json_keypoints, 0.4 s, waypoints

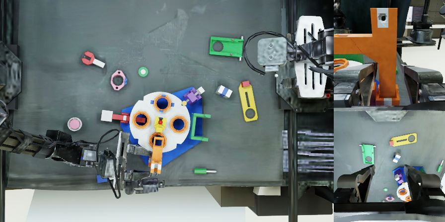R -6 -292 242, 0 10 -100, -100 1 0, 57. L -241 -5 86, -13 -99 -2, -99 13 -1, 36. Camera -122 0 852, 3 -6 -100, 0 -100 6
{"right": {"points": [-6.5, -303.9, 361.0, 32.3, -292.6, 241.6, -44.8, -292.1, 241.5]}, "left": {"points": [-225.2, 114.0, 88.4, -268.4, -1.4, 86.0, -212.8, -8.6, 86.3]}}

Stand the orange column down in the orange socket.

{"right": {"points": [-6.5, -303.7, 361.1, 32.6, -292.5, 241.7, -45.1, -292.1, 241.6]}, "left": {"points": [-220.8, 146.2, 91.7, -263.5, 30.4, 90.4, -206.6, 23.6, 90.5]}}
